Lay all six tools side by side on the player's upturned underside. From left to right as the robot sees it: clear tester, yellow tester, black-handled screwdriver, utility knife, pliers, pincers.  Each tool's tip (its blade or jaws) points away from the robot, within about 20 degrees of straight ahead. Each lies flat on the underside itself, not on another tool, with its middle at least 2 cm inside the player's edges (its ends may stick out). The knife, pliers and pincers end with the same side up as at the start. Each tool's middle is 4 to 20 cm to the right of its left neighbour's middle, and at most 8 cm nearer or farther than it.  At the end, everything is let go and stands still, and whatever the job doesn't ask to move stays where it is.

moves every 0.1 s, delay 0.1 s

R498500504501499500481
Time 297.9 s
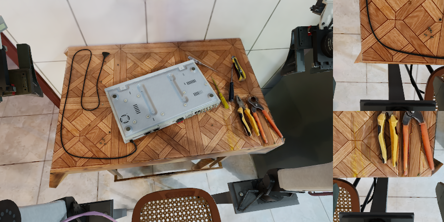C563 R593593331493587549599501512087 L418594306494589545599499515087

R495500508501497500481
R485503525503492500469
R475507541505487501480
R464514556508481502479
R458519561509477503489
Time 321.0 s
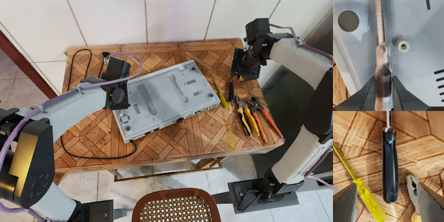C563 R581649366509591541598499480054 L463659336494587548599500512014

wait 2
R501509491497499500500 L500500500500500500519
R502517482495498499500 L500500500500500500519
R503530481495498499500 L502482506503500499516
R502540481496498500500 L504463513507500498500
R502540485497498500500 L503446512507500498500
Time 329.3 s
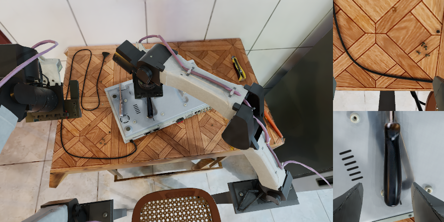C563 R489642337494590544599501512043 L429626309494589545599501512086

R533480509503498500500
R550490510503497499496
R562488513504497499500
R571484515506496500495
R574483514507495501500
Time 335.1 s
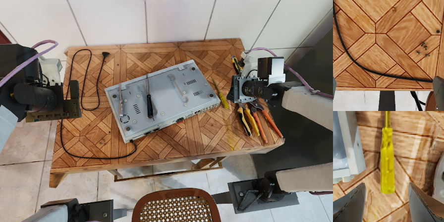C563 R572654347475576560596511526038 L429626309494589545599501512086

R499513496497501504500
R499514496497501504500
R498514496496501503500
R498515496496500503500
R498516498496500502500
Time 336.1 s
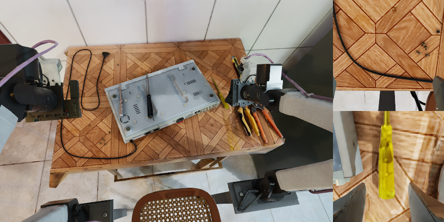C563 R573659347473574561596513526038 L429626309494589545599501512086

R499517496495500501500
R499517496495500501500
R499517497496500501500
R499519497496500501500
R499519496496500501500
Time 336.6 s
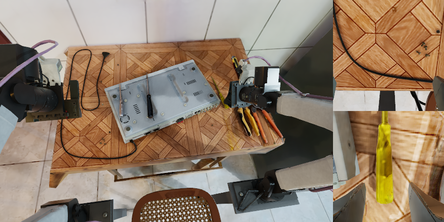C563 R573662347473575561596514526038 L429626309494589545599501512086

R498516497497500501500
R498514498497500501500
R498512498497500501500
R499511497496500501500
R499511497496500501500
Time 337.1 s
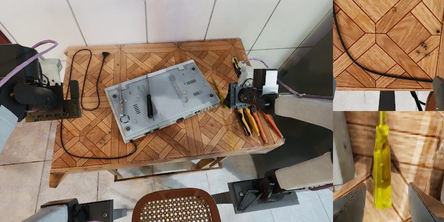C563 R572664347473574561596514526038 L429626309494589545599501512086

R499510497496500501500
R499510497496500501500
R499507498497500502500
R499503499
hold
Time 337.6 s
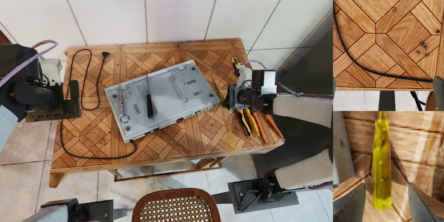C563 R572667346472576559595515526038 L429626309494589545599501512086

hold
hold
hold
hold
R500499501500501499463
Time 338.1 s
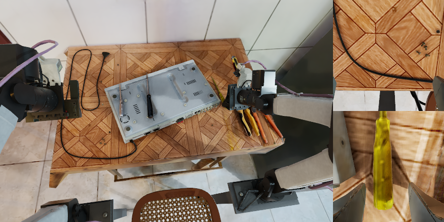C563 R572667346471576559595516526038 L429626309494589545599501512086

R500499501500501499463
R500499501500500499482
R500499501501500499483
R500499501501500499483
R499479510505500500490
R498458520510500500490
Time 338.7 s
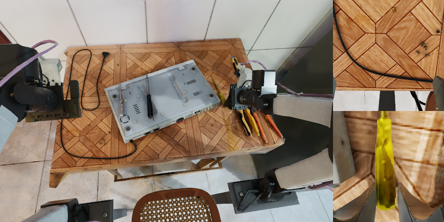C563 R572667346471576558595516525019 L429626309494589545599501512086

R499441518510500500490
R499429516511500500490
R494430509509501500490
R489436504506501500490
R468450496503502499490
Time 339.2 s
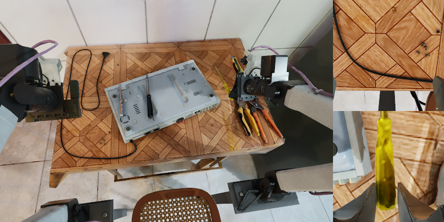C563 R572650347472575560596516525019 L429626309494589545599501512086

R449460492503502498490
R430475487503504497490
R424486486503508497490
R421491489503511497490
R422495491503513496490
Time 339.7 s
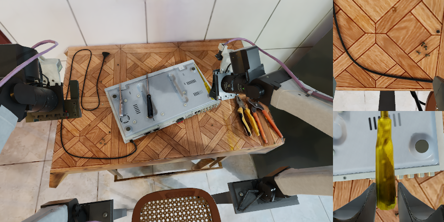C563 R545641340472577557595512530019 L429626309494589545599501512086

R422494493504514496490
R420490495506514497490
R422489497507514499490
R425489497507513500490
R433490498507512500490
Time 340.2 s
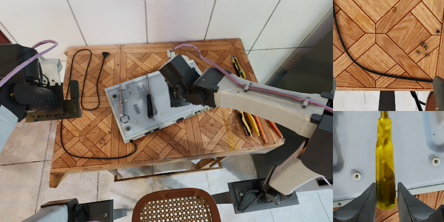C563 R510642333483580557597504523019 L429626309494589545599501512086

R437490498507510500490
R444490499507509501490
R448491499507508501490
R456496499506507502490
R461501499506505502490
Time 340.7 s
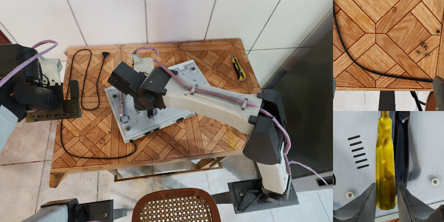C563 R485642330491579560599499516019 L429626309494589545599501512086

R473513500505504501490
R480523501505503501490
R489528501504503500490
R495531501503502499490
R502530499503501497490
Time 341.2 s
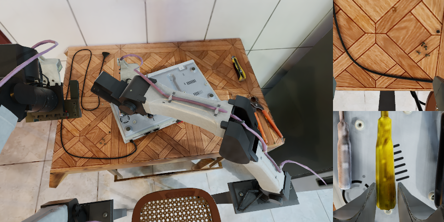C563 R475649330490577563599502513019 L429626309494589545599501512086

R504529498502501496490
R504521497502501496490
R502514498502501497490
R502509498502500498490
R501508498502500498490
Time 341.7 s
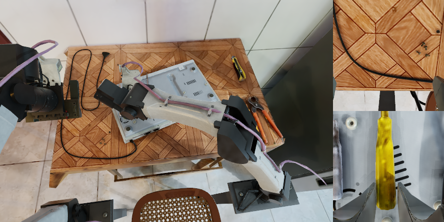C563 R475655330491577563599502512019 L429626309494589545599501512086

R502507498502500497490
R502505498502500498490
R501505498503500498490
R502505498502500498490
R501502499
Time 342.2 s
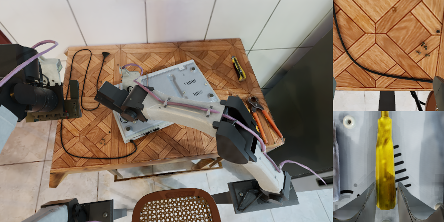C563 R476657330492577563599501512019 L429626309494589545599501512086

hold
hold
hold
hold
hold
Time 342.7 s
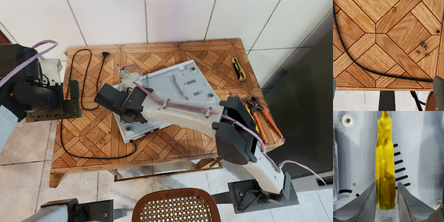C563 R476657330492576564599500512019 L429626309494589545599501512086

hold
R500501500500500500519
R500501500500500500519
R500500500500500499516
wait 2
R499498500
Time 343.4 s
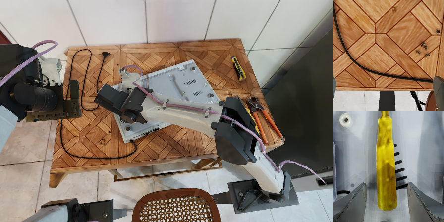C563 R476658330493576564599499512036 L429626309494589545599501512086

R498496500
R493477502502500504500
R489457504503500508500
R488444505503500509500
R493439503503500507500
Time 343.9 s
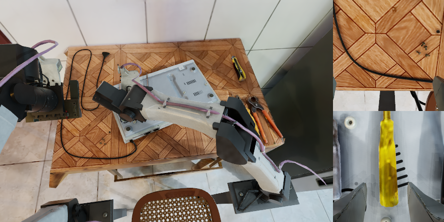C563 R475654330493576565599499512036 L429626309494589545599501512086

R498443503502500505500
R503450504501500504500
R516469511500499502505
R529486519499499501505
R553494528497498499514
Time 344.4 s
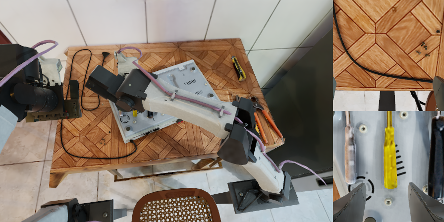C563 R476641330492576565599500512039 L429626309494589545599501512086

R571491538496498499512
R578483543496497500517
R577480542496495501511
R574482538496493502506
R573486536496492502500
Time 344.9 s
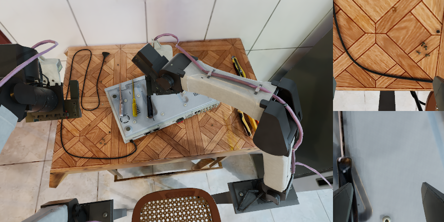C563 R505642348497579562600497509061 L429626309494589545599501512086

R573488535496491501500
R572488535496491502500
R570488534496491502500
R569487534497490503500
R567489535498490503500
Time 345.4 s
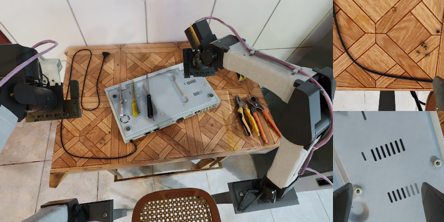C563 R537643365498583556599496510062 L429626309494589545599501512086

R566490536499489503500
R565492539500489504500
R564497543500489504500
R564506542498490503500
R563511540497490502500
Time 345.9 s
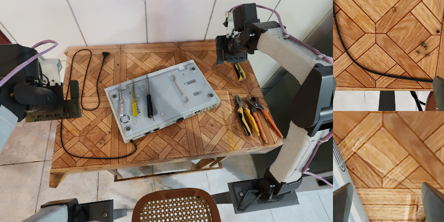C563 R569642381496585553599497512062 L429626309494589545599501512086

R555509537498490503500
R548506535500490503500
R534503528502491504500
R524502522503492504500
R512500513502493504500
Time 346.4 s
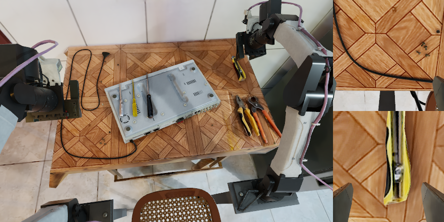C563 R592649394495588548599497516062 L429626309494589545599501512086

R506498509502494504500
R502496506503495504500
R501494505503497504500
R501494504503498504500
R501494504503498504500
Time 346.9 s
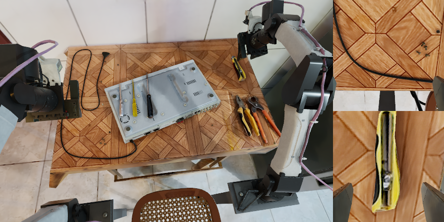C563 R594651396493588547598497520062 L429626309494589545599501512086

R502494504502498504500
R501495503502498504500
R502494503502498503500
R501496502
R499496502
R499497502
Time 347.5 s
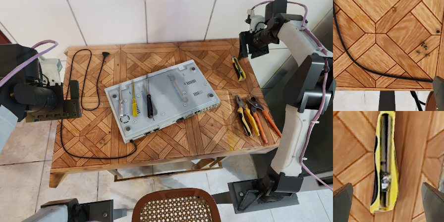C563 R595650397489587548598500522062 L429626309494589545599501512086

R499498501
hold
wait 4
R500509493498501500500
R499517486496501500500
R499530483495501500500
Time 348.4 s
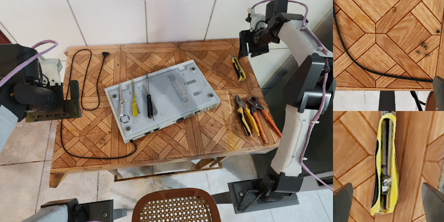C563 R594650397489586549598500522062 L429626309494589545599501512086

R499534483495500500500
R499529489
R499528491
R499525492
R499523491498500500500
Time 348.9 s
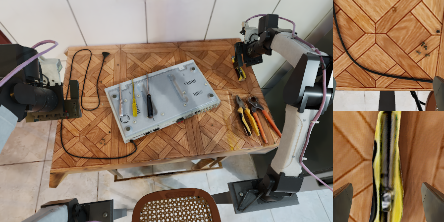C563 R594663395489587547598501522062 L429626309494589545599501512086

R499516496500500499500
R499513498501500499500
R499510496
R499511492
R499510490496501500500
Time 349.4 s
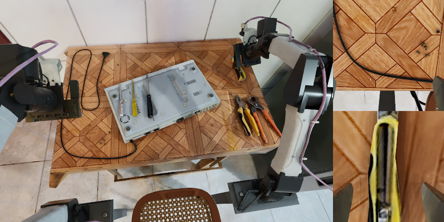C563 R594666397489585551598499522062 L429626309494589545599501512086

R499509491497501500500
R499509491497500500500
R499509491497500500500
R499506493
R499502496
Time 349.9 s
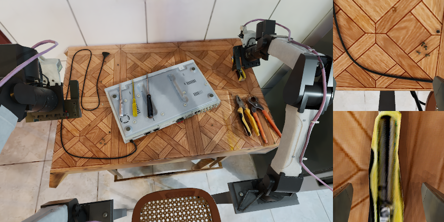C563 R594668396489586550598500522062 L429626309494589545599501512086

R499500498
hold
hold
hold
R500499499500501500460
R501499499500501500460
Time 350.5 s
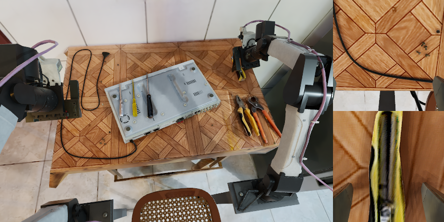C563 R594669395489586549598500522054 L429626309494589545599501512086

R500499499499500500460
R499499499499500500470
R499499499500500500470
R499498499500500500470
R500475507504500500490
R501452515509500500490
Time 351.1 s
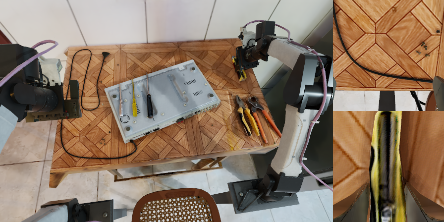C563 R595669395489587549598500522032 L429626309494589545599501512086

R500437516510500500490
R499423519512500500490
R488422511511501500490
R477429503510501500490
R455452488506501500490
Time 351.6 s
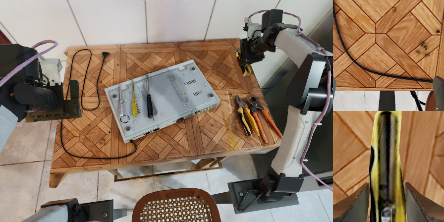C563 R594655393489587548598500521032 L429626309494589545599501512086

R437471478504501500490
R428489467501502500490
R428499464500503500490
R432497466501505500490
R434490469503507500490
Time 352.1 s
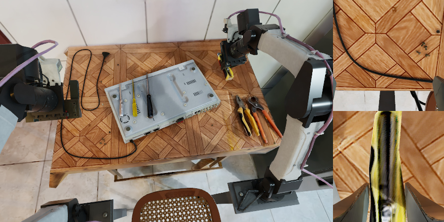C563 R567651380487588545597502524032 L429626309494589545599501512086

R433484472506507500490
R432482473507507500490
R432483473507508500490
R433486472506508501490
R434487471505509501490
